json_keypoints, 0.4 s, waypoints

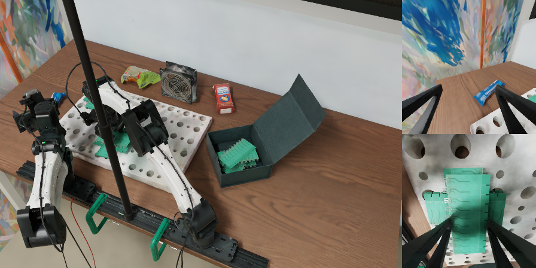R 216 192 75, 5 1 -100, 100 1 5, 59. L 121 445 207, 36 93 -6, 93 -36 -6, 91. Camera -445 -429 1050, 61 26 -75, 40 -92 1
{"right": {"points": [210.7, 190.9, 195.1, 176.9, 192.2, 73.4, 256.0, 192.6, 77.2]}, "left": {"points": [78.2, 332.9, 214.8, 172.6, 424.7, 203.8, 69.7, 464.7, 210.7]}}

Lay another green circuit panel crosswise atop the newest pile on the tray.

{"right": {"points": [203.1, 194.9, 199.2, 174.8, 197.8, 77.7, 242.9, 199.0, 81.1]}, "left": {"points": [78.1, 333.1, 215.0, 172.8, 424.5, 203.6, 69.9, 464.9, 210.5]}}
